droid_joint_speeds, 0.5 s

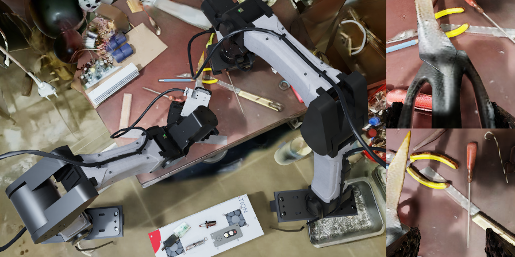R joints 30 119 106 -72 0 18, 365 -101 117, 7 3 -100, 19 -98 -2, 56. L joints -59 101 51 -1 -25 -26, 274 -13 59, 65 -28 -71, -41 -91 -3, 71. Camera 8 17 898, 25 -2 -97, -9 -100 0

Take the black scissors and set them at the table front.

[-0.32, -0.32, -0.62, 0.31, 0.02, -1.61, 0.48, 0.35, -0.38, -0.51, 0.23, 0.04, 0.05, 0.42]
